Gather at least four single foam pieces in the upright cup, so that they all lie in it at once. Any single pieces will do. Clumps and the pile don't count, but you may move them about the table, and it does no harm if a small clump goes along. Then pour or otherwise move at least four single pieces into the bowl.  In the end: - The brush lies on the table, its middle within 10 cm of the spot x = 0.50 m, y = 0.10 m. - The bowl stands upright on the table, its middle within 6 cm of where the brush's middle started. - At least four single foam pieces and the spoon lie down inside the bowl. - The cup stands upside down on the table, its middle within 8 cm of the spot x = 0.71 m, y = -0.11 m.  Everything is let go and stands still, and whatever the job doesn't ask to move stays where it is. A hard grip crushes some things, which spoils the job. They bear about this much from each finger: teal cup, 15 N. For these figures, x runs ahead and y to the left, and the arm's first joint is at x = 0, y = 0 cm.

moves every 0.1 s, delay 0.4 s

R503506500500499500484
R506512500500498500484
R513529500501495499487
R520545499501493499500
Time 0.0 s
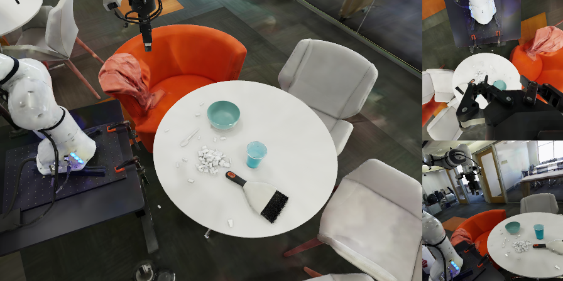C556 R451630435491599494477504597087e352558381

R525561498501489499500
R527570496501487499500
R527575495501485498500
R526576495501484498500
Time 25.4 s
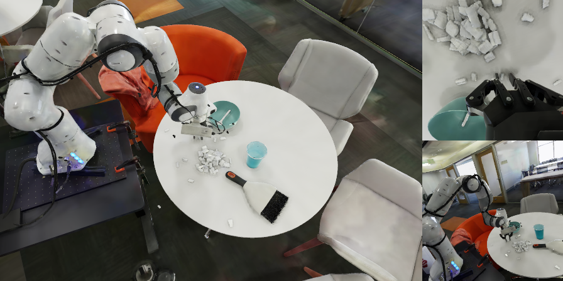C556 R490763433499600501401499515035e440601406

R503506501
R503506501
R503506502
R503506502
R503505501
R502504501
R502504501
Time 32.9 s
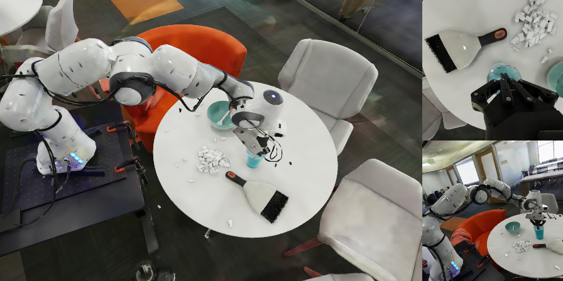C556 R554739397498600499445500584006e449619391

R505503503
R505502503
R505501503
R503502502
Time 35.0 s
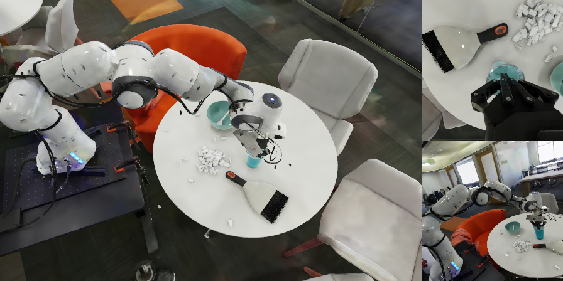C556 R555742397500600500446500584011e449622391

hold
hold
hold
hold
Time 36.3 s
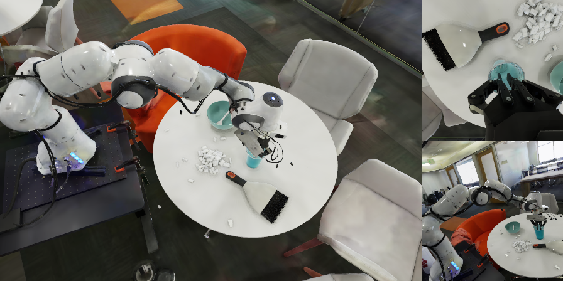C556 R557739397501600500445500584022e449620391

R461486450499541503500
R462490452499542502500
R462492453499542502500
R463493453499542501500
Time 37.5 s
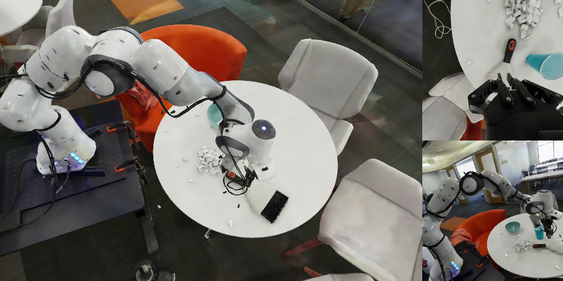C556 R542730356501600500547499588022e443603382

R471508459500540501500
R474512461500537501500
R477517467499532501500
R480522470499527501500
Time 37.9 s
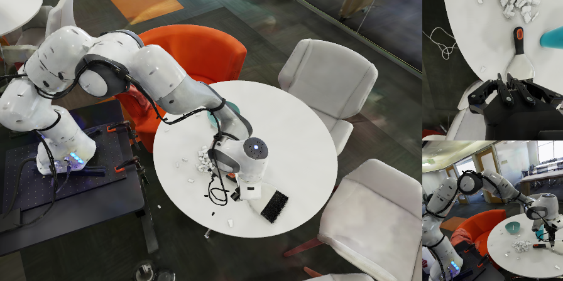C556 R535733342501600500578499563022e443602379

R485526480499520501500
R490528488499513501500
R495523494499509501500
R499517497499506500500
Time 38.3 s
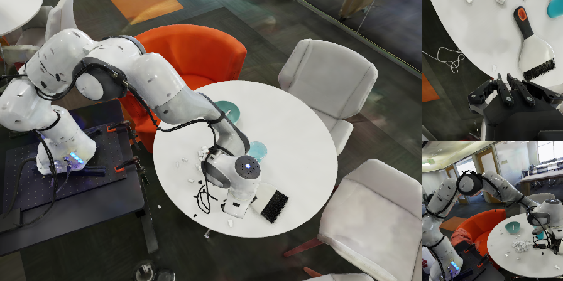C556 R529737330500600501594499534022e443604376

R502509498499505500500
R502503499500504500500
R502499500500504500500
R501497500500504500500
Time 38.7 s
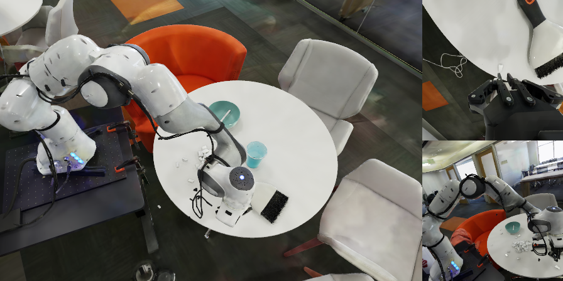C556 R525746326499600500597501523022e445608375

R500498500500504500500
R499498500500504500500
R499498500500503500500
R499498500500503500500
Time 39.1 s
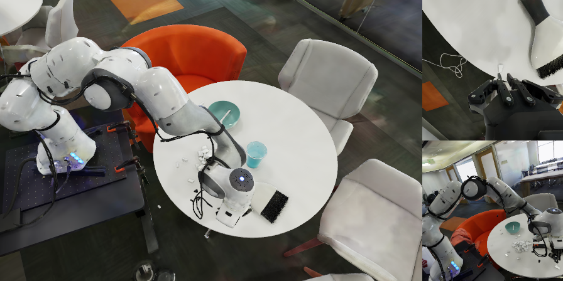C556 R526747326500600500597501523022e445610375

R499498500500503500500
R499498500500503500500
R499498500500503500500
R499498500500503500500
R499498500
R499498500
R499498500
R499498500
R499498500
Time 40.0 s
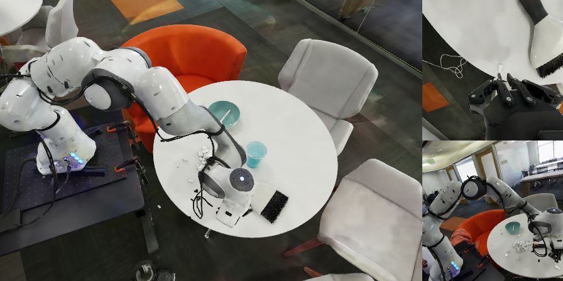C556 R526747326500600500598500521022e445610375

R499498500
R499498500
R499498500
R499498500
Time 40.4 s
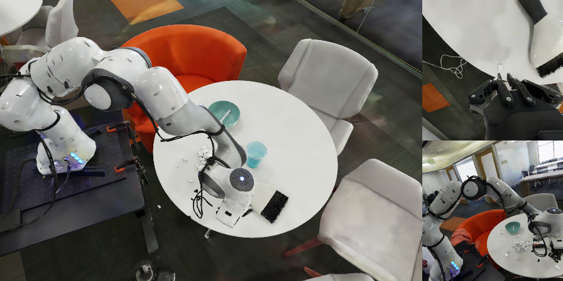C556 R526747326500600500598500520022e445610375

R499498500
R499498500
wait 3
R498500501
R498500501
R497506502500501500513
R497512502500501500513
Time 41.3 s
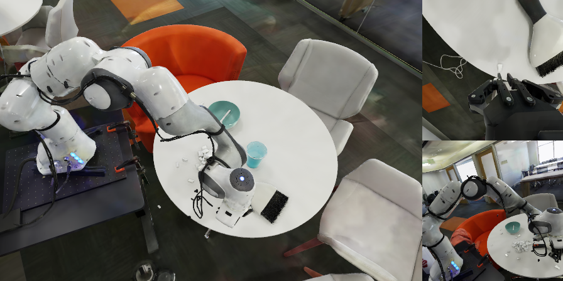C556 R526746326500600500598500520022e445610375

R497523503500502500510
R498531502
R500534502
R502535501
R505531501
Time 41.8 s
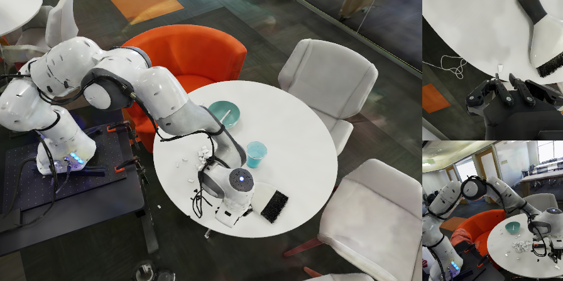C556 R525747326500600500598500519035e445610375

R508527500
R510523499
R511520498
R511519498
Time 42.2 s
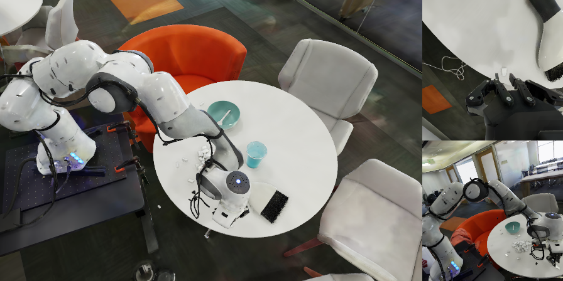C556 R523754327499600500598501518035e447613375

R510518498
R510517498
R510516498
R510516498
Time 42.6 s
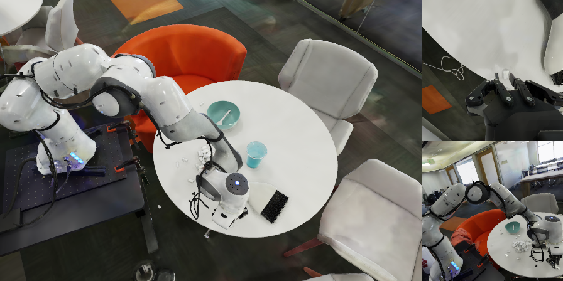C556 R523758327498600499598502518035e447617375

R509515499
R509514499
R509512499
R509511499
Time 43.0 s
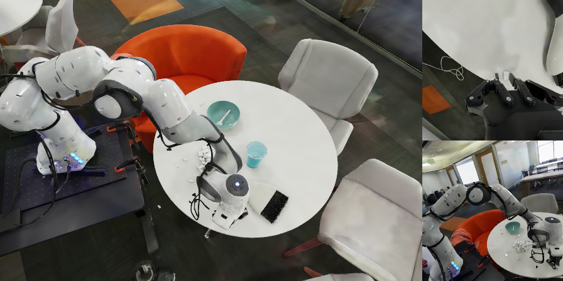C556 R523760327498600499598502518035e448619375

R509510499
R509510499
R507509498
R505507498
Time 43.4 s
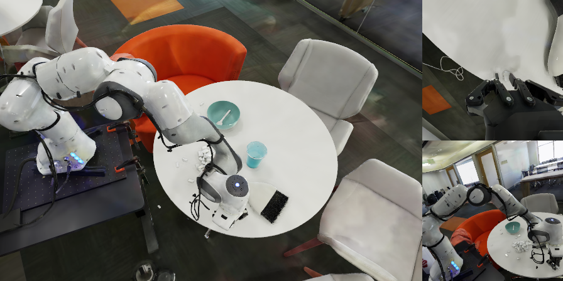C556 R523761327498600499598502518035e448620375

R503505499
R503503500
R502502500
R502502500
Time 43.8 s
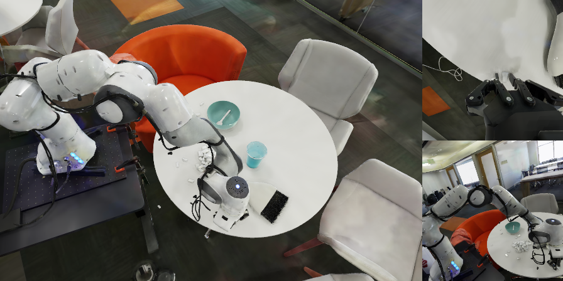C556 R524763327499600500598501518035e448621374

hold
hold
hold
hold
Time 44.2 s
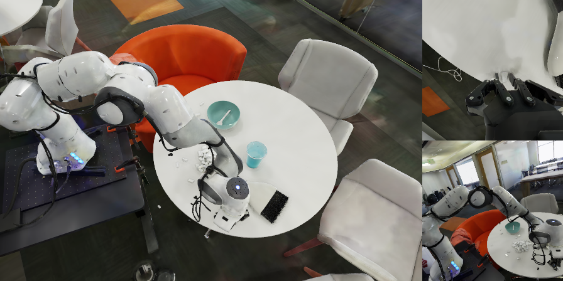C556 R525763327500600500598500518035e448622373

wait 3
R499500500500501501465
R499500500500501501465
R499500500500500501468
R497501500500500501478
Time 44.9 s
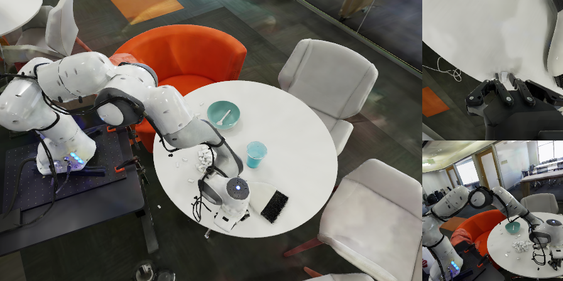C556 R525764327500600500598500518035e448623373

R497501500500500501486
R497501500500500501486
R497501500500500501486
R497501500
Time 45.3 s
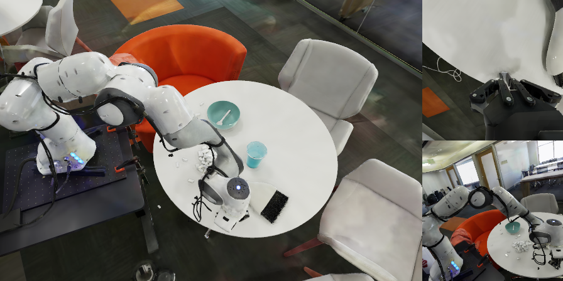C556 R526763327500600500599500517015e448622373

R497501500
R497501500
R497501500
R498494502
R498487503500499501490
R503473515500495501490
R508459527500491501490
R514445542500484501490
R514437554500479502490
R512435560500476503490
R510438562500475503490
R509442561500474503490
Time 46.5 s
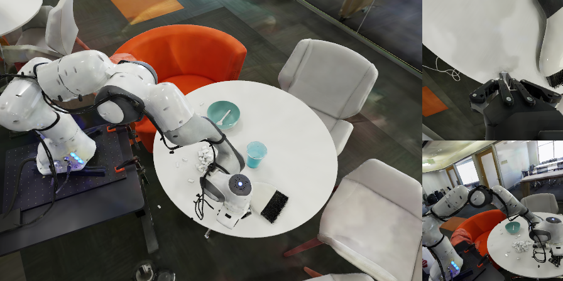C556 R529760330502600500598499520015e448620375

R509447561500474503490
R510451561500473503490
R512454563500473502490
R515458564501472502490
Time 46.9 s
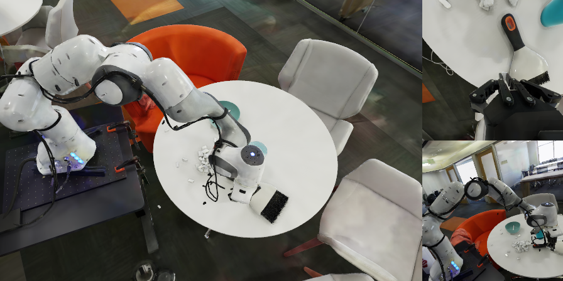C556 R538745347502600499592498540015e447611383

R518461564500471502490
R519469560500472502490
R520476557500473502490
R518489549499476502490
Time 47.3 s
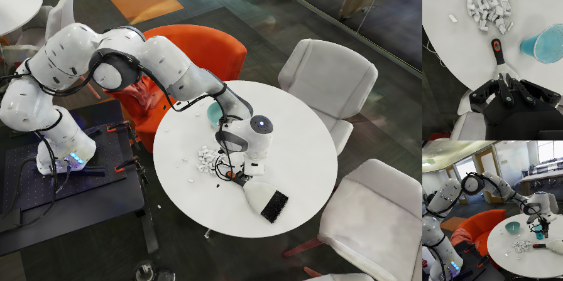C556 R544733367501600500579499561015e444605390

R518500541499479501490
R516512530499483501490
R513520522499486501490
R510518512498490501490
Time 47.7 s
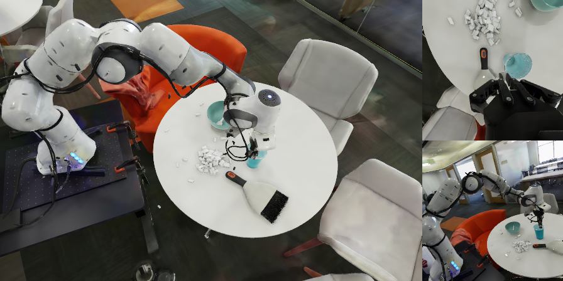C556 R550725386501600501561499579015e444604394

R508514506498493501490
R506505502498494501490
R505499501499495500490
R503495501499496501490
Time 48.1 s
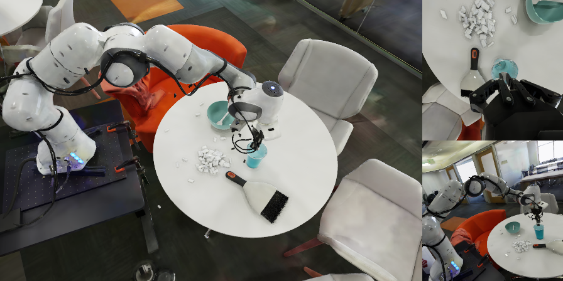C556 R554728397500600501550499587015e446609397

R502493501499496501490
R501494500499496501490
R501494500499496501490
R500495500499496501490
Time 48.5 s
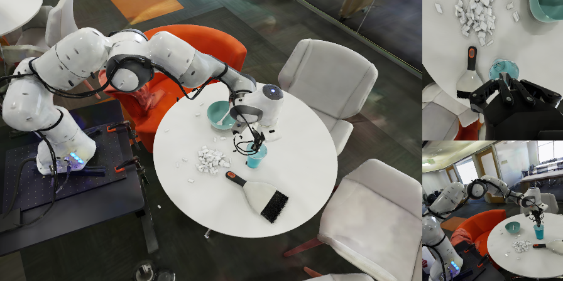C556 R555732397500600501548499588015e447614397

R500495500499496501490
R500495500499496501490
R500495500499496501490
R500495500499496501490
R500496500499497501490
R500497500
R500498500
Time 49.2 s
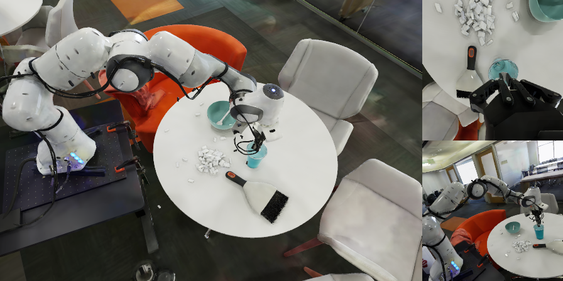C556 R555732398501600501547499588015e447614397

hold
hold
hold
hold
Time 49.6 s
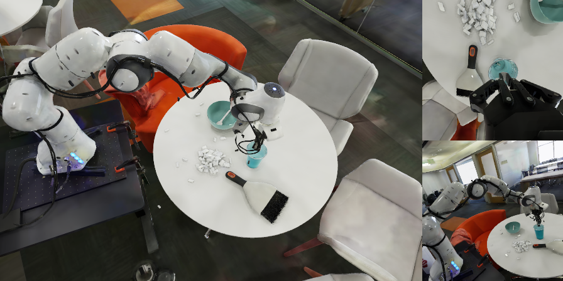C556 R556731398500600500545500589015e447614397

R499505501
R499510501
R500517501
R500521502
R502520502
R504518502
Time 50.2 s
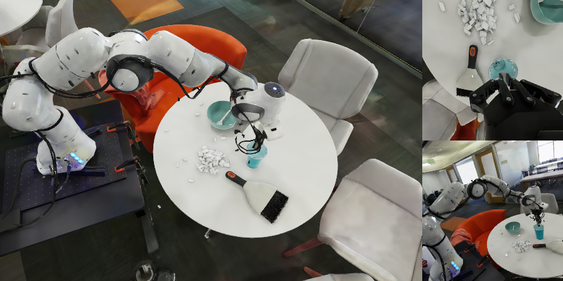C556 R555731397499600500545500589015e447614397

R506515502
R507513502501500497490
R507512502501500497490
R507510502501500497490
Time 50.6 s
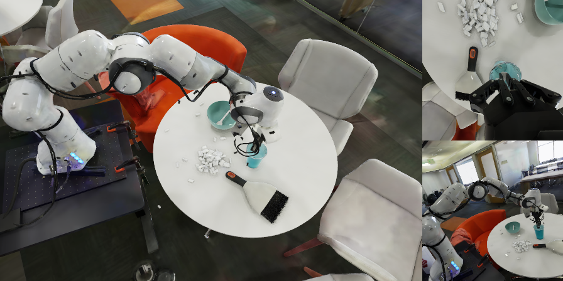C556 R554736398497600499545502590015e448617398

R507510501501500497490
R507510501501500496490
R507508501501501496490
R507505501501501497490
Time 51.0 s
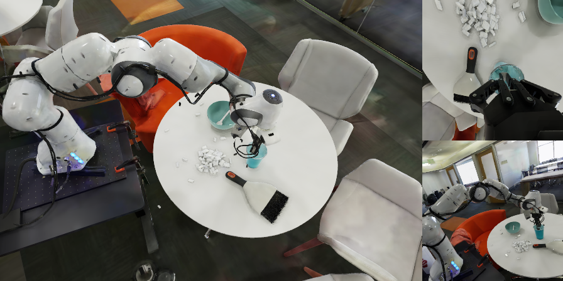C556 R553739398497600499544502590015e448619398

R507503502501501497490
R507502502501501497490
R506502501501501497490
R505502501501501497490
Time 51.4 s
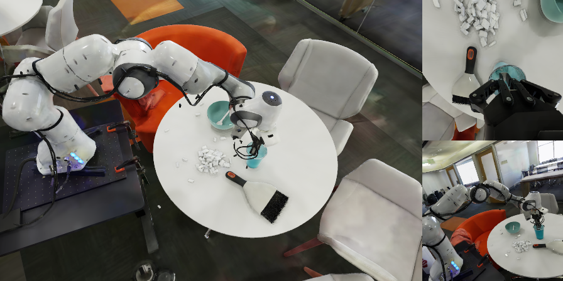C556 R554741398497600499544502590015e449621398

R505502501501501497490
R505502501501501497490
R505502501501501497490
R505502501501501497490
R504502501
R502502501
hold
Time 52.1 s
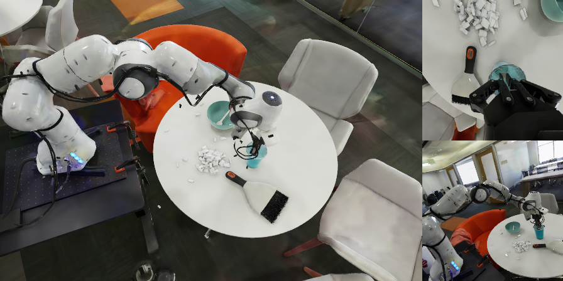C556 R554741398498600499544502590015e449621398

hold
hold
hold
hold
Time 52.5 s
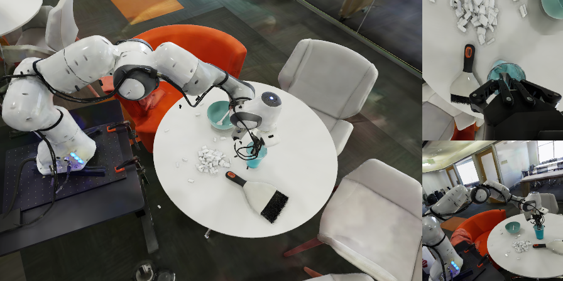C556 R555742398500600499544501590015e449622397

hold
R498500500500501500514
R498500500500501500512
R498500501500501500512
hold
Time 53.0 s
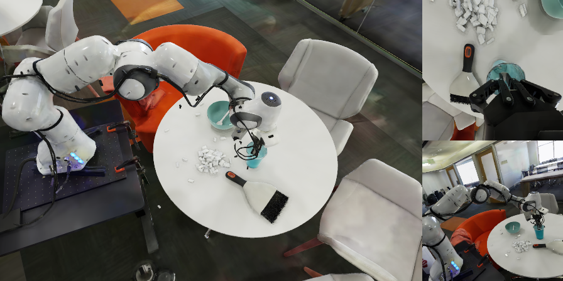C556 R556742398500600500544500590015e449622397

hold
hold
hold
hold
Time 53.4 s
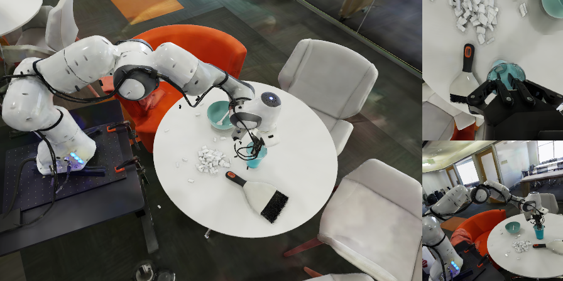C556 R556742398500600500544500590027e449622397

hold
hold
hold
R499492501
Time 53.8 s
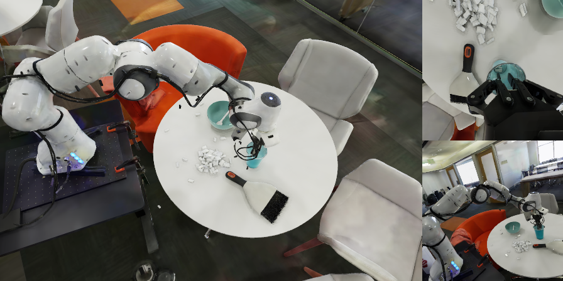C556 R556742398500600500544500590027e449622397

R499485500
R492469497
R484455494500499501500
R462454487
R443459481500497502500
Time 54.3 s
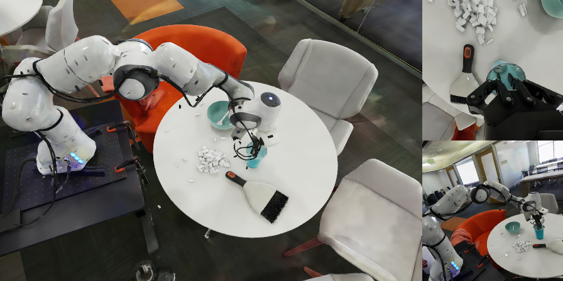C556 R556742398500600500545500589027e449621397

R425472475500495502500
R415481472499495502500
R411489471499495501500
R411492471500494501500
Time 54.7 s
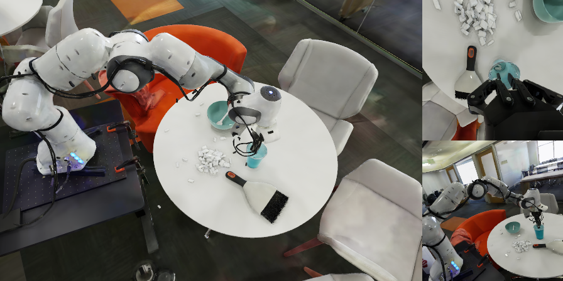C556 R553733397501600500546499589027e446612397

R412495472500494501500
R415496472500494500500
R419499473501495500500
R422502474501495499500
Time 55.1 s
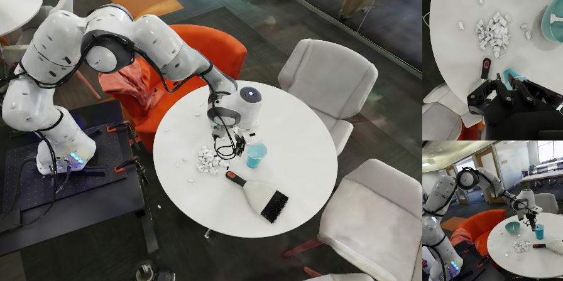C556 R533730390500600500544500590027e438594395

R427506475501495499500
R432510478501495499500
R444515482501495499500
R455519485501496499500
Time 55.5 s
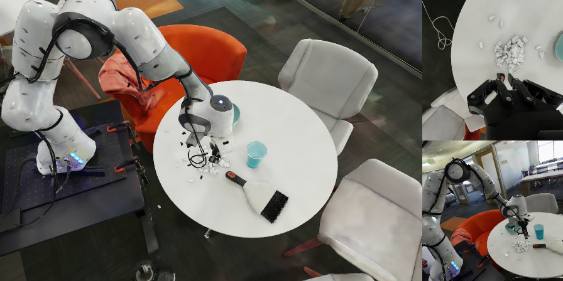C556 R509732382499600499541501591027e430583392

R474522490501496499500
R489524494501497499500
R501521496501497499500
R507519497501498499500
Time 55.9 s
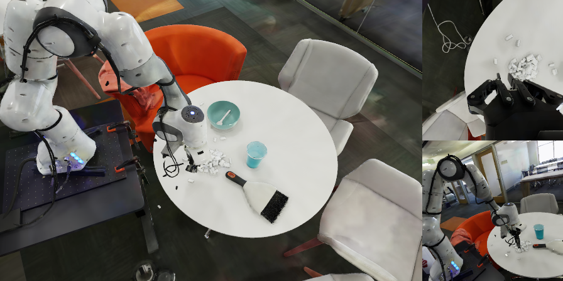C556 R488738376499600499539502592027e426579389

R510514497
R512509497
R514506497
R514504497501498498500
